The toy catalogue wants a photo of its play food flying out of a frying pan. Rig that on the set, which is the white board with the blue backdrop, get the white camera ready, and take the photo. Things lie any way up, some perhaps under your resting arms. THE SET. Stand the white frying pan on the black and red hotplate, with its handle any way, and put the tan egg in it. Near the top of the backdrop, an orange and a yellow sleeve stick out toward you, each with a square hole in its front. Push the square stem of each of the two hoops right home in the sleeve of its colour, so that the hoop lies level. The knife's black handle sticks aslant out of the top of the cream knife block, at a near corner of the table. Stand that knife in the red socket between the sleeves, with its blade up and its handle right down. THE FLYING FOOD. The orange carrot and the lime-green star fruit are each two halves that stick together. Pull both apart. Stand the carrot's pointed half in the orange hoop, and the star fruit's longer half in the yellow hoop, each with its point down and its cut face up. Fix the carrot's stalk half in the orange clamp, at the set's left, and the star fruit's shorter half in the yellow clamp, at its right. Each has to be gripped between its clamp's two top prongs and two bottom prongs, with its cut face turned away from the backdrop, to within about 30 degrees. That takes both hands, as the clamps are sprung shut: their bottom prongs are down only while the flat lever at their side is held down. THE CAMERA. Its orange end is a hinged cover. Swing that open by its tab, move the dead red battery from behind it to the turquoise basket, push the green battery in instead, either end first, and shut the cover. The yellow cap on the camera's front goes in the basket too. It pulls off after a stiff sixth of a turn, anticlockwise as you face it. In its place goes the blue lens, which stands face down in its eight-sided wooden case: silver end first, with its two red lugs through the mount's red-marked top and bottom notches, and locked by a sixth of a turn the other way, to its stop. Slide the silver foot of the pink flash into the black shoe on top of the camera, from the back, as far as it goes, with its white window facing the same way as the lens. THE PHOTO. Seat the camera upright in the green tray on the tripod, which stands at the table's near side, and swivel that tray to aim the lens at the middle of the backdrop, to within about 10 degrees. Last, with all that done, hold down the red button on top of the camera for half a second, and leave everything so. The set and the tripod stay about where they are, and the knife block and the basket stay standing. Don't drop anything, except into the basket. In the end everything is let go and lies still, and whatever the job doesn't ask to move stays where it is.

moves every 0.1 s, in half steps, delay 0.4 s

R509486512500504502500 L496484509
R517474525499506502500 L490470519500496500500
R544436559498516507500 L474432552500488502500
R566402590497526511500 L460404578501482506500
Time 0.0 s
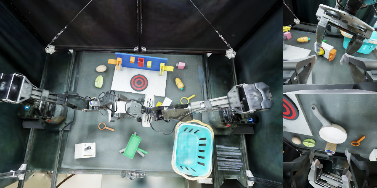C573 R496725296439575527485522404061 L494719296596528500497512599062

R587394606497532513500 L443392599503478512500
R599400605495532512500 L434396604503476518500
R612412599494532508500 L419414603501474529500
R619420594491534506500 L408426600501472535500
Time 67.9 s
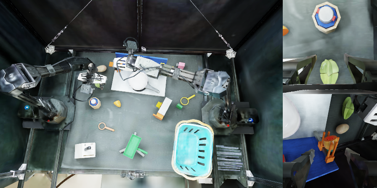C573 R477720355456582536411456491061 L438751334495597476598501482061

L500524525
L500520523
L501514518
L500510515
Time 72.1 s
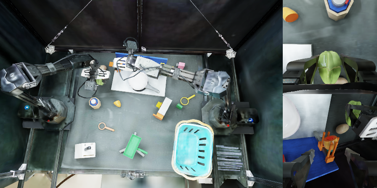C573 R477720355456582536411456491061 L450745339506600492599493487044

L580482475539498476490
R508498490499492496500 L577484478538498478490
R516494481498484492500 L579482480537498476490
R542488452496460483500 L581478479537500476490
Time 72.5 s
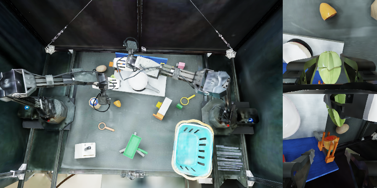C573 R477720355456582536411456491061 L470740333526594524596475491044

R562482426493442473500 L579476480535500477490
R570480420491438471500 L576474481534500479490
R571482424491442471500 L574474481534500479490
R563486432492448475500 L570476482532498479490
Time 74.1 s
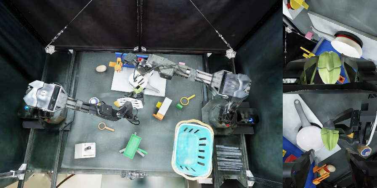C573 R501712326476597500435484426061 L503733324547554570585452480044

R499506494 L505490497
R499506494 L507490496
R499508494 L507490496
R499508494 L507492496
R499506494 L507492496
R499508494 L507490496
R499506494 L507490496
R499506494 L505492497
R499508494 L503492497
R499508494 L503494497
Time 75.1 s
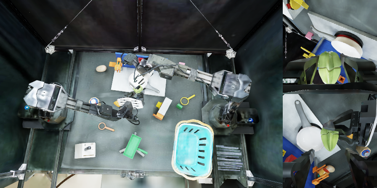C573 R501712326476597499435484426061 L503733324547553570585452479044

R499508494 L503492497
R499506494 L502494500
R499508494 L504492499
R499506494 L502494500
R499506496 L503494497
R499508494 L503494497
R499506496 L503494497
R499508494 L503494497
R499506496 L504494499
R499508494 L502494500
R499508496 L501496498
R499506496 L501496498
R499506496 L500494500
R500506498 L500494500
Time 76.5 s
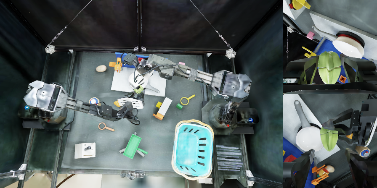C573 R501712326476597499436483425061 L504733324548553570585451479044

R499508496
R498514499 L500496500
R497518497500502498500 L500494502
R495530497 L501496498
R493540496
R491548496
R491554498
R491556498 L500496500
R491558498500502494500
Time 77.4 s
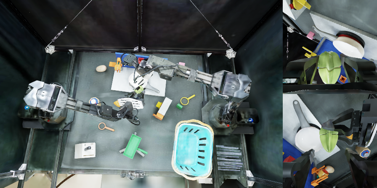C573 R500714326475597499436483425061 L504733323548553570585451479044

R491552498 L500496500
R493548498
R496540499
R498534500 L501496498
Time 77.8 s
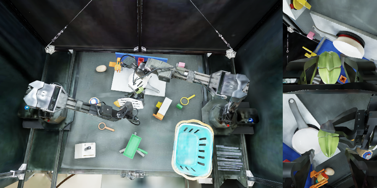C573 R499720326475597500435483426061 L504733323548553570585451479044

R500528500
R500524498
R501522498
R500520500
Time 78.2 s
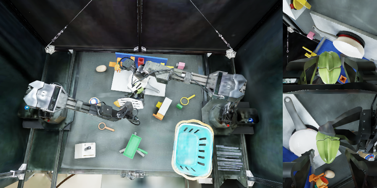C573 R497724325475597501435484426061 L504733323548553570585451479044

R502520500
R501520498
R501520498
R500520500
R500518498
R500518500
R500518500
R500518498
R500514500
R500508498
R500504500
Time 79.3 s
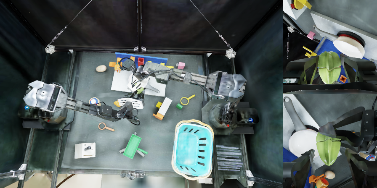C573 R498725325476597500435484426061 L504732323548552570584451478044

R500504500
R500504498
R500504500
R500504502
R500504498
R500504500
R500504500
R500504500
R500504498
R500504500
R500504498498500499460
R500506500500500498460
R500504500500500500460
R498502499498500500462
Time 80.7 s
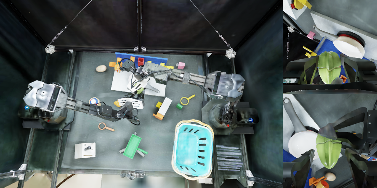C573 R498726325477597500435484426061 L504732323548552570584451479044

R498502499500500500462
R498502500500500500462
R496502501 L502504500
R494496501 L503506497
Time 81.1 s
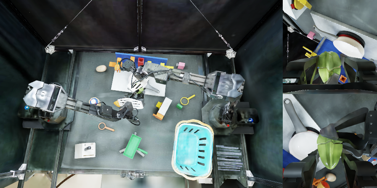C573 R498726325477597500434485426038 L504732323548553570584451479044

R492488508 L506514492
R487480514 L511524487
R497470519499502502490 L507524486493494496490
R505460521499504504490 L501522487488490493490
R564454523494514501490 L481502507469472477490
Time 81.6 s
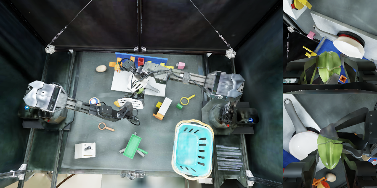C573 R498726326478598500435485426038 L504732323548552570584450479044

R612442525492524502490 L466488521455456462490
R646448521488532501490 L464476528447448454490
R657466518485536498490 L462480537443444455490
R658490503480538495490 L469488531444442457490
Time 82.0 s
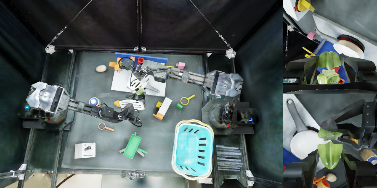C573 R500723327480598498433484427038 L504735321547554569582443489044

R659506492476542494490 L473494525443440455490
R655522483474546494490 L488494518443442455490
R653534476469550493490 L498492515445442454490
R644550474463560491490 L510492514445440454490
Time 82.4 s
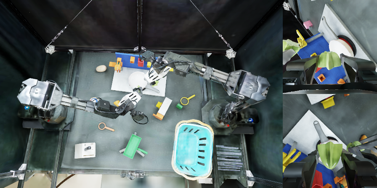C573 R526716330480598494420480443038 L500730325543563564557426535044

R637562471454568489490 L516496513443438455490
R607566483448572491490 L525498510443438455490
R582566498445576493490 L534502512444438457490
R552562520445570495490 L546508511444438459490
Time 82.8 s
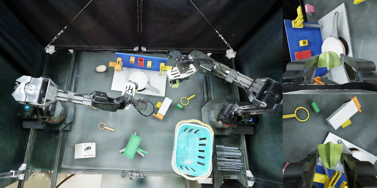C573 R553721326480597483406476474038 L498729327540572556516434573044

R536560536445566495490 L555512513444438459490
R524558547450556498490 L564518515445438460490
R521554557454550499490 L568520516445438460490
R515550560463540501490 L571524519446442464490
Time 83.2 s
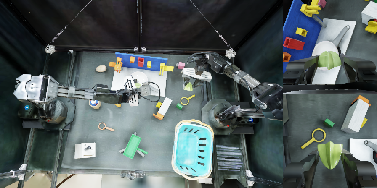C573 R570731327472590466405480523038 L504727328542578546469465588044

R513546559468534502490 L571524519450446467490
R508540548476526502490 L568524522456452472490
R506534540482520503490 L562526523461456475490
R504522526488512503490 L555526521466462480490
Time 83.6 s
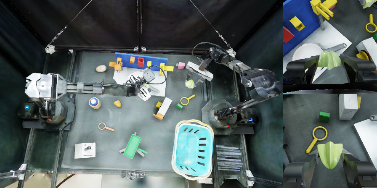C573 R574741336461579454417491555038 L515730329546581536433505574044

R504516517490508502490 L551526522471468483490
R502508510492506502490 L542524520476476486490
R501504506494504501490 L536522520481478488490
L527512518485484491490
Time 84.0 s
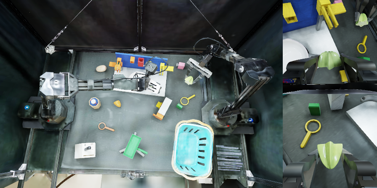C573 R575747342455574450424497565038 L526734332550582529418533548044

L518510512490490494490
L509506510495494497490
L504504509
L502502510
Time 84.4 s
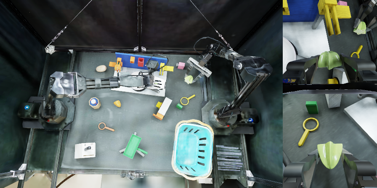C573 R575748344454573450425498566038 L533737334552582526416543532044

L501502510
L501502510
L501502510
L501500510
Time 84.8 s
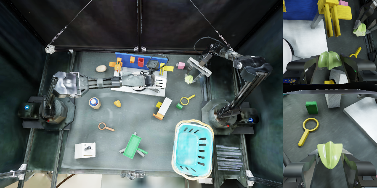C573 R575749344453572449425498567038 L534738334552582525415545529044

L501502510
L501500510
L501502510
L501500510
L501502510
L501502510
L501502510
L501500510
L501502510
L501502510
L501502510
L502500510
L501502510
L501502510
L501502510
L501502510
L501502510
L501502510
R500518500 L501502510
R500550500 L501500510
R500562500 L501502510
R501544496 L501500510
R500520492 L501502510
R502508491 L500504508
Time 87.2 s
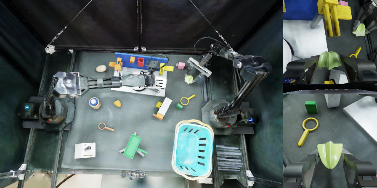C573 R576752344453572449426498567038 L534738334552582525415545529044

R502504491 L501500506
R500504492 L501500506
R501504489 L501500506
R501504489 L501500506
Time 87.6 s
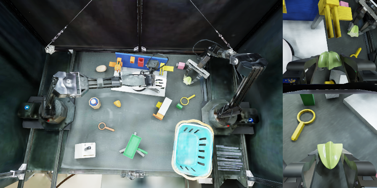C573 R576757345453573450426498567038 L534738335552582525415545529044

R500502492 L501500506
R499502490 L501500504
R500502492 L501498506
R501504489 L500502506
R500502492 L500500506
R500502492 L501500504
R502502491 L501498506
R499502490 L500502506
R501502489 L501500506
R499502490 L501500504
R502502491 L500500506
R499502490 L501500506
R502502491 L501498506
R502502491 L501500506
R500502492 L501500506
R500502492 L500500506
R499502490 L500500506
R501502489 L501500504
R500502492 L501498504
R500502494 L500500506
R500502494 L500502506
R501502496 L500500506
R499502496 L501500506
L500500506
R499500496500500500522 L501500506
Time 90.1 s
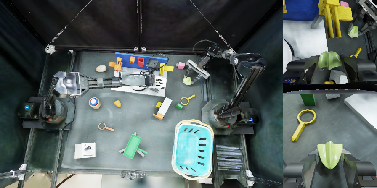C573 R576757344453572450426498567038 L534738335552582525415545529044

R499500496500500500522 L500500506
R501502496500498500518 L500500506
L501500504
L501500506
L501500504
L501500506
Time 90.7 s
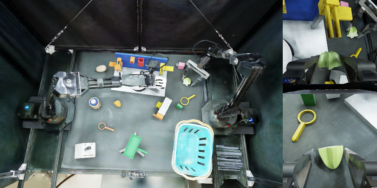C573 R576757344453572450426499567058 L534738335552582525415545529044

R502494501 L501500506
R506490507 L500500506
R515476517 L501500504
R522464529 L501500506
R509446543512500507500 L501500506
R492432551522498515500 L500500506
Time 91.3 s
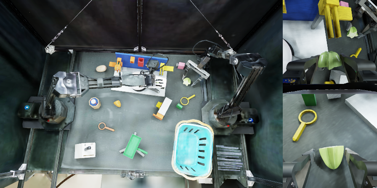C573 R576757344453572448425499566058 L534738335552582525415545529044

R456414555538492529500 L501500506
R427400556550488541500 L501500504
R415398546551486545500 L500500506
R408400536549484545500 L501500506
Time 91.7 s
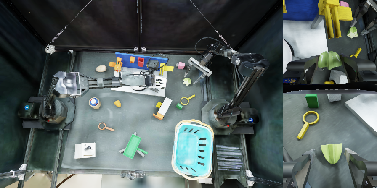C573 R578750348451572450425495565058 L534738335552582525415545529044

R411414523542484543500 L500500506
R417422515538486542500 L501500506
R426434509531488540500 L500500506
R431444503526490537500 L500500506
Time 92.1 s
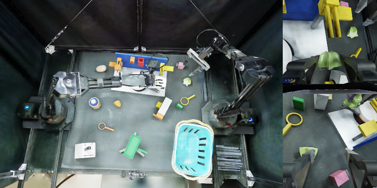C573 R565735355437569464425460553058 L534738335552582525415545529044

R442458500520492530500 L501500504
R450468496515492525500 L501500506
R464478495509494518500 L500500506
R475484498506498515500 L500500506
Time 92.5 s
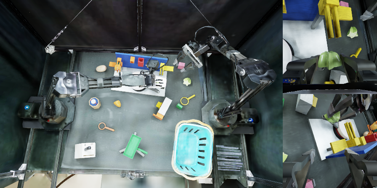C573 R553726356425558469434435538058 L534738335552582525415545529044

R484490500504500509500 L500500506
R490496501 L500502506
R494498501 L501500506
R494496500 L500500506
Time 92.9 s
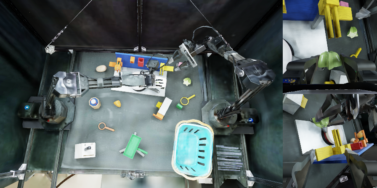C573 R547722355420551470441426531058 L534738335552582525415545529044

R494496500 L500500506
R494496500 L501498506
R494496501 L500502506
R495496503 L500500506
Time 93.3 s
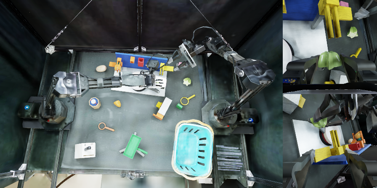C573 R546722355419550470442425531058 L534738335552582525415545529044

R494496501 L501500504
R494496501 L500500506
R494494501 L500500506
R494494501 L501500506
R494494501 L500500506
R494496501 L500500506
R494496501 L501500504
R494496500 L501500504
R494496501 L500500506
R497496503 L500500506
R498496500 L500500506
R499496502 L500502506
R499496502 L500500506
R498496500 L500500506
R499496502 L501500504
L500500506
L500500506
R499498502500500500460 L499500504
R499498502500500500460 L499500504
R499506502500500500460 L499500504
R499516502500500500474
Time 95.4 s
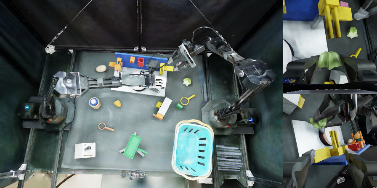C573 R546722355419550470442424531058 L534738335552582525415545529044

R499538502502500500489
R498558500
R500568498
R500566494
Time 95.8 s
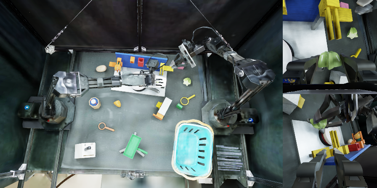C573 R546723355419550470442424531000 L534738336552581525415545529044

R502562493
R500560494
R500554494
R502548493
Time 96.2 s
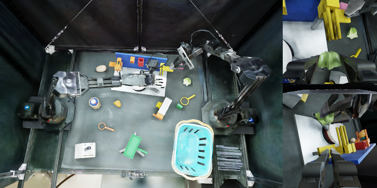C573 R545732356418549471443423529000 L534738336552581525416545529044

R502540491
R502534493
R502528493
R502522491
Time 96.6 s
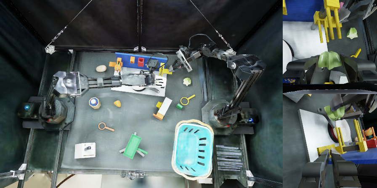C573 R545739356418549471443423530000 L534738336552581525416545529044

R504516493
R504514493
R504512493
R504512493
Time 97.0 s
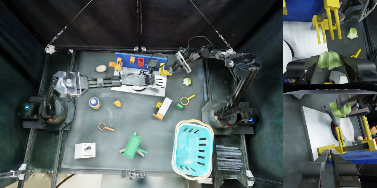C573 R545743356418549471443423530000 L534738336552581525416545529044

R502510491
R504510493
R504510493
R504510493
R504510493
R502510491
R502510493
R503508495 L503494518
R502510493 L509484560494502501490
R502508493 L514470594490502502490
R502508493 L511468598490500501490
R502508493 L505478561494500500490
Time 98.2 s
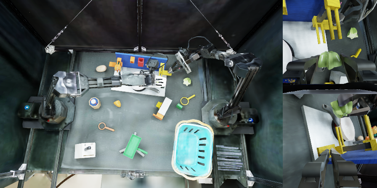C573 R545743356418550471443423530000 L534738336552582525415545529044

R502508493 L508488516
R502508493 L509494496
R502506493 L510494491
R502508493 L509494494
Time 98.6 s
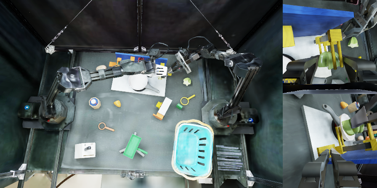C573 R545743356418550471443423530000 L534734351551584521415545527044

R502508493 L509494494
R502508493 L509494494
R503506495 L510496491
R503508495 L509494494
R502508493 L509496494
R502508493 L509494494
R502508493 L509494494
R503506495 L509494494
R502508493 L509496494
R503506495 L507496494
R502508493 L505494495
R502508493 L503496495
R502508493 L501500496
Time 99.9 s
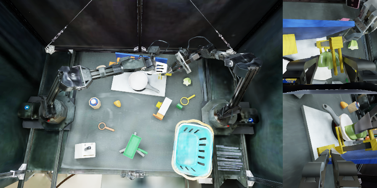C573 R545743356418549471443423530000 L535734351551584520415545528044

R502506493 L503498495
R503506495 L502500493
R502508493 L501500496
R503506495 L501500496
R502508493 L502500493
R502506493 L501500496
R502508493 L501500496
R502508493 L501500496
R503502495 L501500496
R503496495 L503500495
R502484493 L501500496
R503472495 L503498495
R503462495
R502460493
R501464496
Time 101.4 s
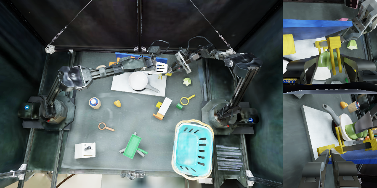C573 R545743356418550471443424531000 L535734350551584520415545528044

R500464500
R500466500 L498504500
R499466502 L497504503
R499468504 L497504503
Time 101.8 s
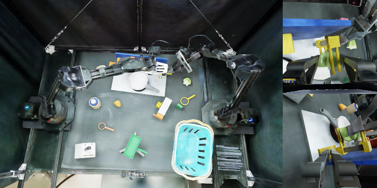C573 R545739355419550470442425531000 L536733350552583520416546528044

R497470505 L498504500
R498472507
R498476507
R497478505 L497502503
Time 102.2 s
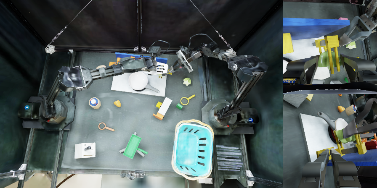C573 R546736354419551470441425532000 L536733350552583520416546528044

R498480507 L498504500
R498482507
R498482507 L498504500
R498482507
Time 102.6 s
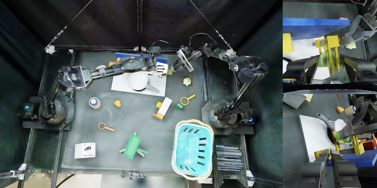C573 R546735354419550470441425532000 L536733350552583520416546528044

R497486505
R499492504
R500496502
L497504503
L498504500
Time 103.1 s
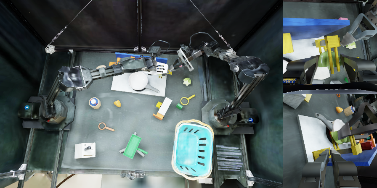C573 R545733354419550470442425531000 L536733350552583520416546528044

hold
L498504500
L498504500
hold
hold
hold
hold
hold
L498504500
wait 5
L498502500498500500519
L498500500498500500519
R507494502 L496494499500500500516
R514488505 L492486500
R523482509 L484462494
